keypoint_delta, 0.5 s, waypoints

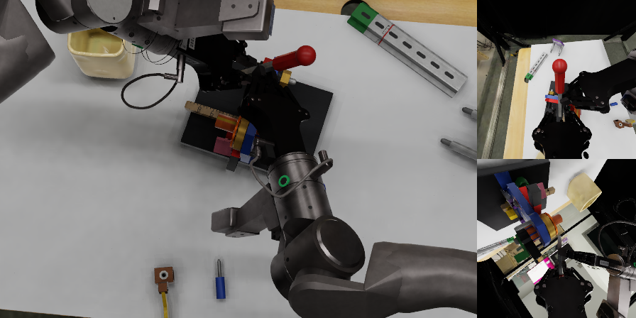R 32 874 286, -18 38 91, -81 -59 8, 10. L 10 896 301, 64 77 -7, -13 1 -99, 16. Camera 1087, 0 98 20, 100 0 0

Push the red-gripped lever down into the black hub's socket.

R500500500512508499487491502 L501500499502501517498501485
